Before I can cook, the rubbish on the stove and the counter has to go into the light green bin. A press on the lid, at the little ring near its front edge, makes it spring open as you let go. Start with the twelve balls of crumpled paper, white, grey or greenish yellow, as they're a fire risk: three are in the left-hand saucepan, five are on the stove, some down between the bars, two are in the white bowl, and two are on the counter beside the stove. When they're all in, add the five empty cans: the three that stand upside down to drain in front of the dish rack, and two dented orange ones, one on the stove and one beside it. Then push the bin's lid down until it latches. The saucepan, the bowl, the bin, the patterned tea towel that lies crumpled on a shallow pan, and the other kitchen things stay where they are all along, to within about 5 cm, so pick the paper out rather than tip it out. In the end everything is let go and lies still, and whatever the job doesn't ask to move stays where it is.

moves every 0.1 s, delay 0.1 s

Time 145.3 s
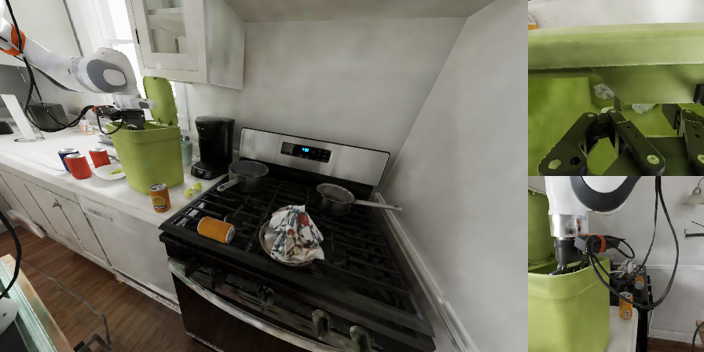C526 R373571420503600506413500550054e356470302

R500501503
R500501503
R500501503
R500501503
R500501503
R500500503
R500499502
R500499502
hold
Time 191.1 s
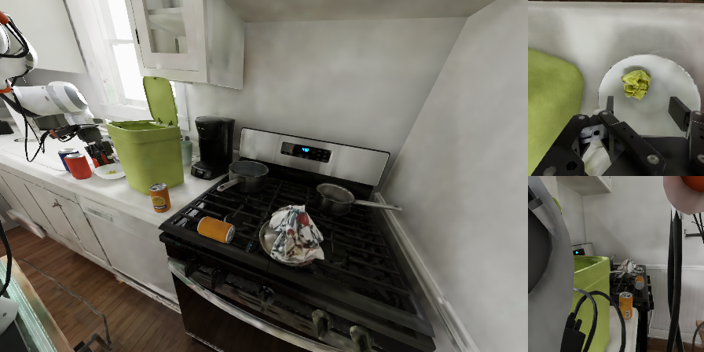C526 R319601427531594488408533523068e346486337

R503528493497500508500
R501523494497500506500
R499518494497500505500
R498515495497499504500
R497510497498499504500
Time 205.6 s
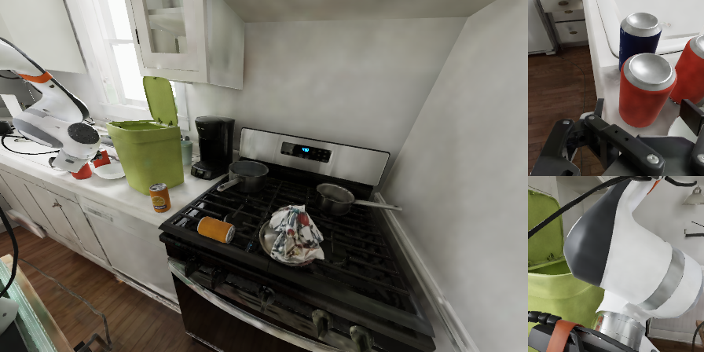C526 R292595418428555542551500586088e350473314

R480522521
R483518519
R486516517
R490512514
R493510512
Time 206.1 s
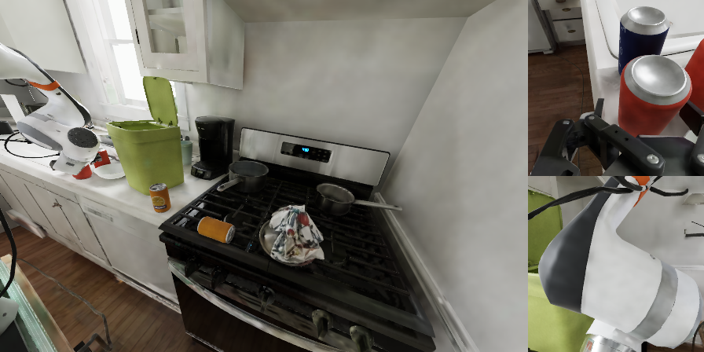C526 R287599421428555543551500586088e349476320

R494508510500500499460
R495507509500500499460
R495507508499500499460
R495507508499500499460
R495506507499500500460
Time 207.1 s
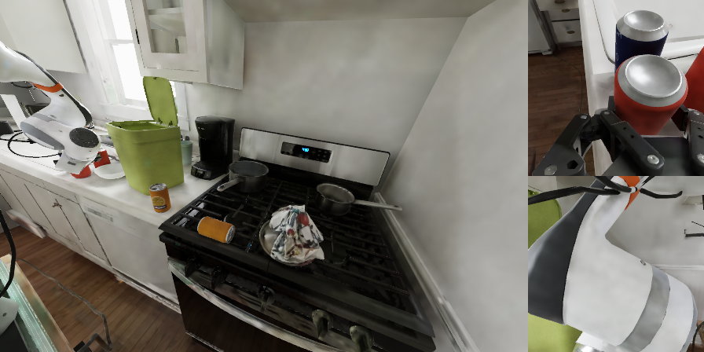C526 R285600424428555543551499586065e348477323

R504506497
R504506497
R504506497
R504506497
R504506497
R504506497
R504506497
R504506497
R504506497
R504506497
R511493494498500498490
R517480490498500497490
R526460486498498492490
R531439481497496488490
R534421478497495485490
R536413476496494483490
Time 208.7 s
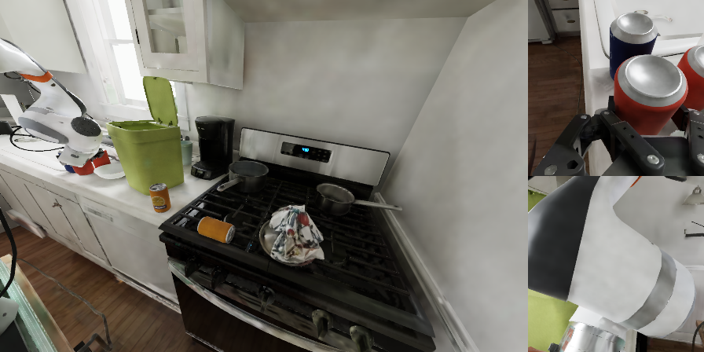C526 R291590425433563538547496588065e349474314

R540412475495492481490
R543416474493491480490
R547420475491490479490
R550422479490490477490
R551423484489490476490
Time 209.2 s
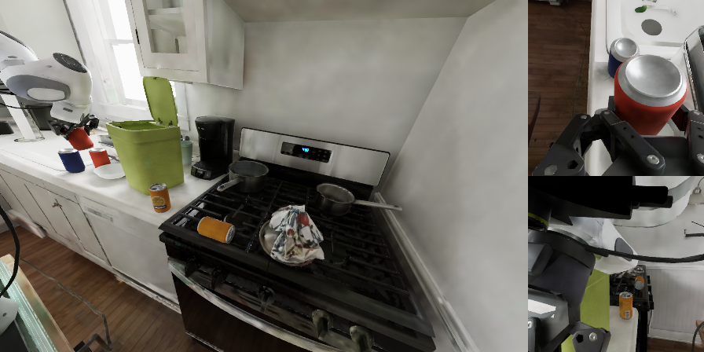C526 R304557421446580527531489594065e350469293

R552424488488489475490
R554429491488489475490
R557435494488490475490
R561448497488491476490
R564459500488491477490
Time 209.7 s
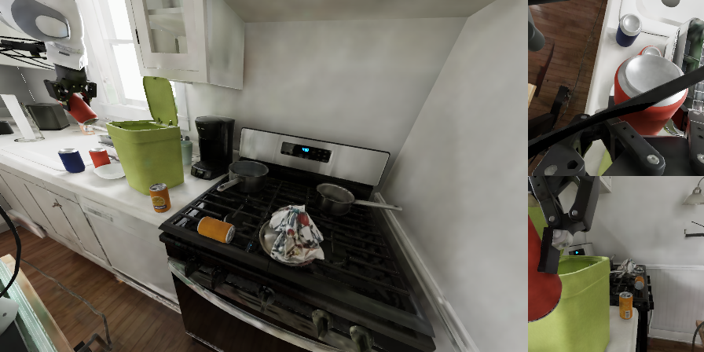C526 R320529419469594512510491599065e351468292

R569478501488491479490
R572492500488490480490
R578510501488488480490
R583520500489488480490
R584530502489487481490
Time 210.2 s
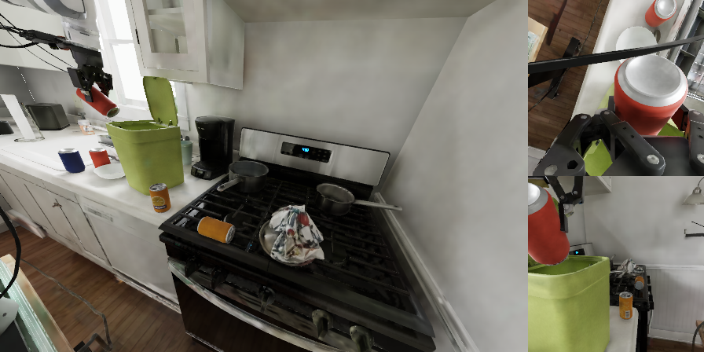C526 R344527421492600499495500600065e354470303

R583535503490487482490
R573543499491486486490
R564549496492486489490
R553557490494486492490
R545563482495485494490
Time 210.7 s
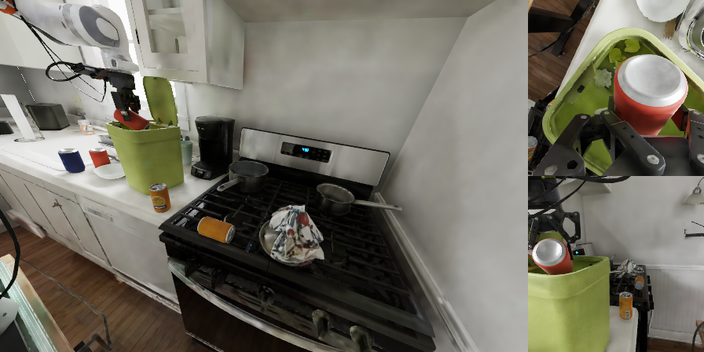C526 R367546426506599490477511597065e357472312

R536562478496487496490
R530558475497489496490
R524544477498493496490
R519532479498495496490
R516516482499497496515
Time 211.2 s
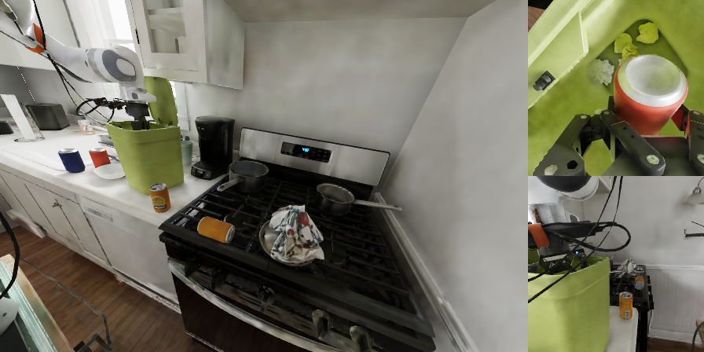C526 R373569423507599489465513593065e359473314

R515504484499498496515
R515498486499499496515
R515495486499500496509
R515495486499500496500
R515495486499500496500
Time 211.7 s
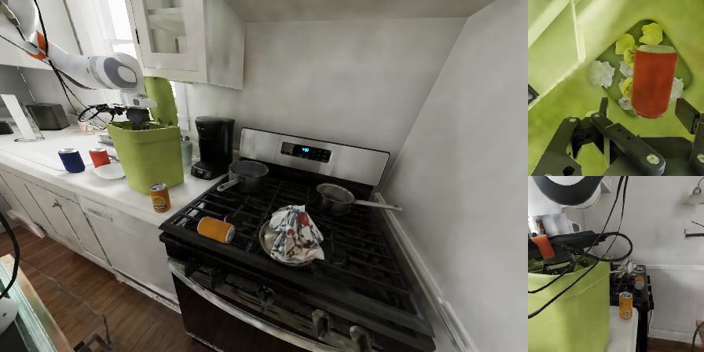C526 R374571423508599489464514592080e359473314

R512495486499500496500
R508495488
R503496491
R500498495
R499499498
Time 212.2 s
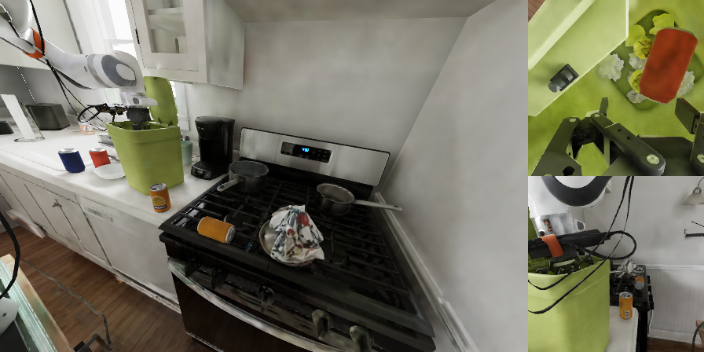C526 R377570419511599488465515592080e358472312

hold
R498501501
R499501501
R499501501
R500501502
R500501502
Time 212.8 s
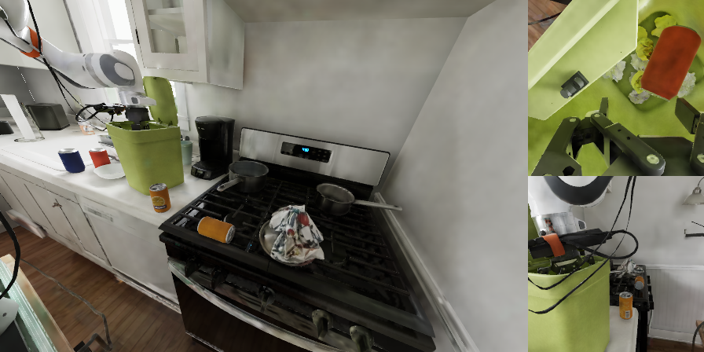C526 R377570418511599488464516592080e358472311

R500501502
R500501502
R500501502
R500501502
R500500503
R500500503
R500499503
R500499502
R500499502
hold
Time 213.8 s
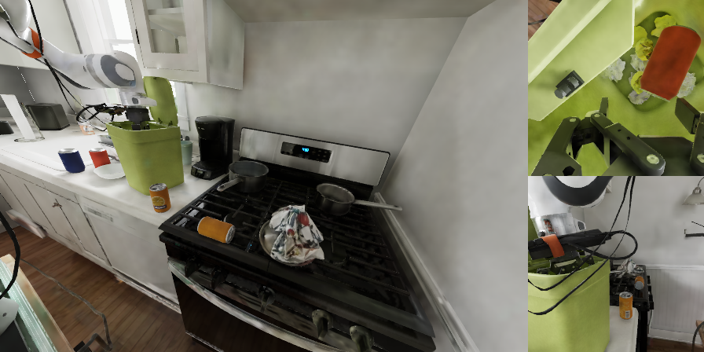C526 R377570419511599488464516592080e358472311

hold
hold
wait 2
R500485500501499500500
R501469501502498499500
R499449503505494497500
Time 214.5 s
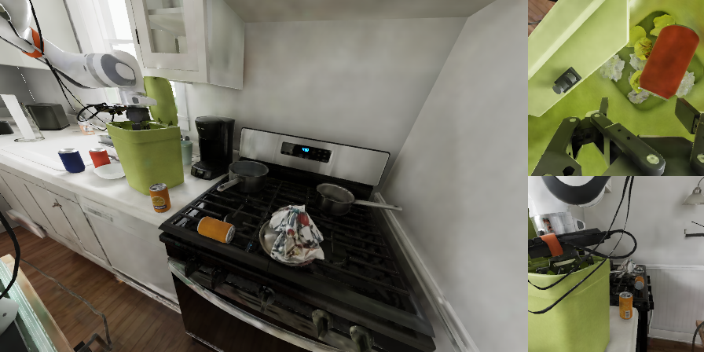C526 R377568420512599488465515592080e358472310

R497434504508490495500
R487430498510487494500
R477433492511487493500
R462443484511488493500
R450453479511489493500
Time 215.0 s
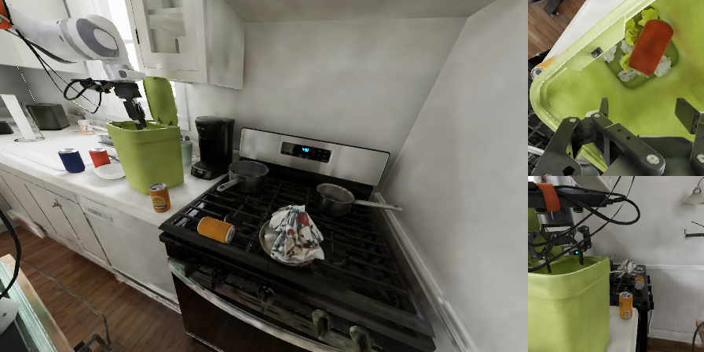C526 R372544423520598502457507590080e354470301

R440472476511490492500
R435486475511492490500
R432503478511492489500
R430514483511492489500
R431525487511491490500
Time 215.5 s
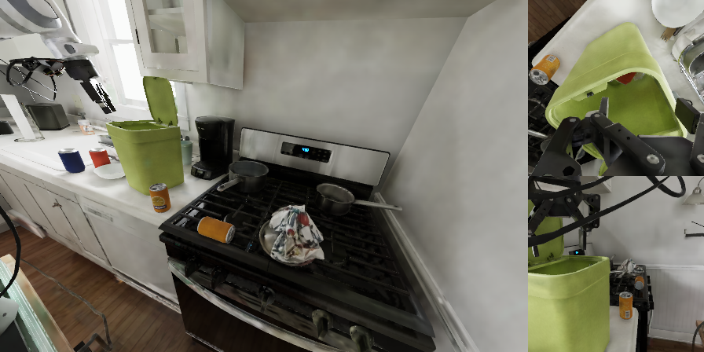C526 R346535417531594516447503585080e348468289

R432532491511491490500
R432537494511491490507
R430541496511491490507
R427544499511491491507
R424547501511490491500
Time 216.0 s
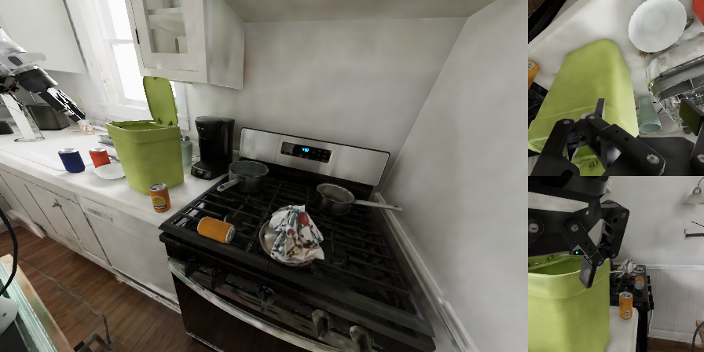C526 R318547415542585531439501579088e344469290

R423548503510490492500
R422550504509490492500
R421550506508490493500
R420550507507491492500
R420552509507492492500
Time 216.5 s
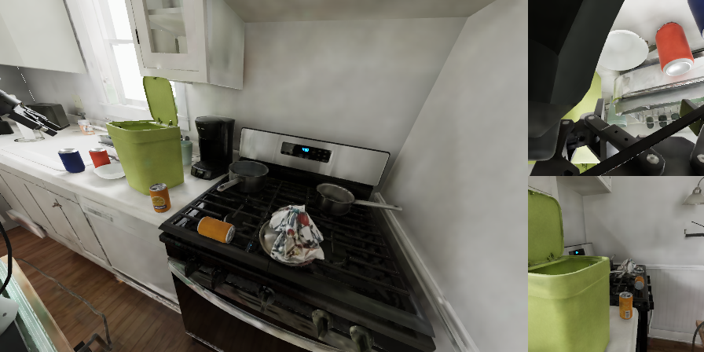C526 R290562415548572550429499571089e340473306

R419556510506492492500
R421560512505492492500
R424563514505492491500
R448560521503494492500
R471557526502496494500
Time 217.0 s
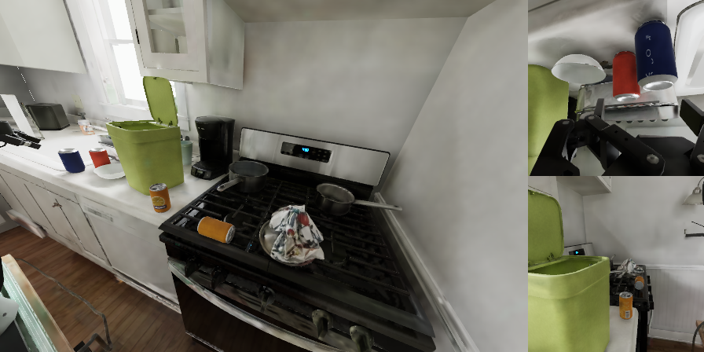C526 R263579419549560563422499562089e330485330

R488540522500498496500
R496522514
R496507505
R494500498
R494499495499498498500
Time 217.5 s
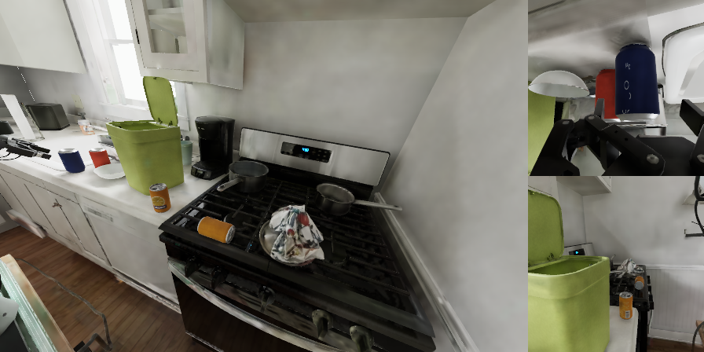C526 R261589426551559563422499563089e324495339

R495501494499498498500
R498502494499498498500
R500502496498498498500
R502501498
R503500499
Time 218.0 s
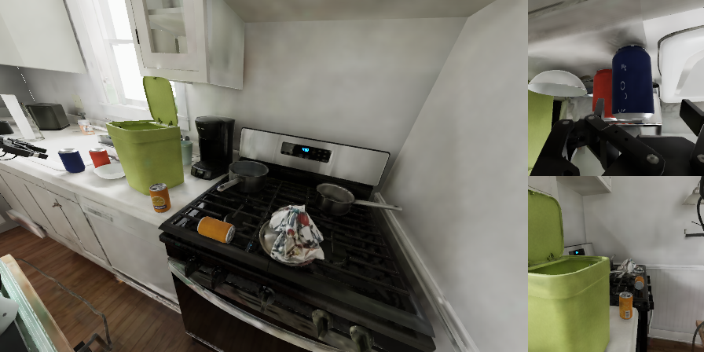C526 R259589425550558564421501561089e323495338

R503500499
R502500498
R501499498
R500499498
hold
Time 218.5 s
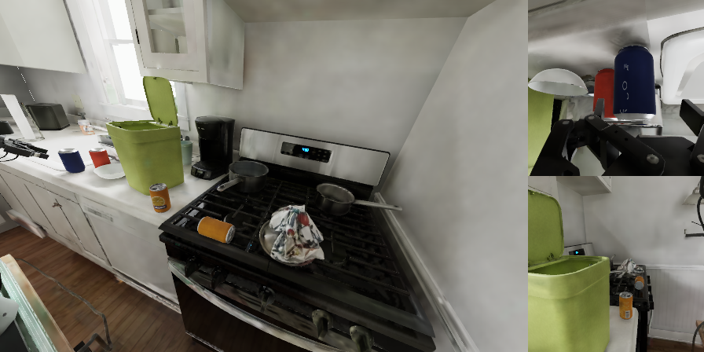C526 R260589424551558563421502561089e323495338

hold
hold
R501502499
R502501499
hold
